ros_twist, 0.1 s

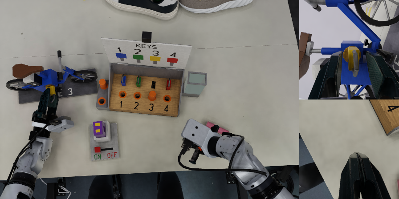R 220 -150 77, 25 57 -79, 88 -48 -7, 0. L 371 236 75, 97 -20 10, 5 -25 -97, 29. Camera 133 -46 835, 27 -1 -96, -3 -100 0

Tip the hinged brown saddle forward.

right_twist: {linear: {x: -0.030, y: 0.165, z: 0.017}, angular: {x: 0.20, y: -0.04, z: 0.05}}
right_gripper: {position: 0.000}
left_twist: {linear: {x: -0.165, y: 0.033, z: -0.010}, angular: {x: 0.02, y: 0.05, z: -0.01}}
left_gripper: {position: 0.030}
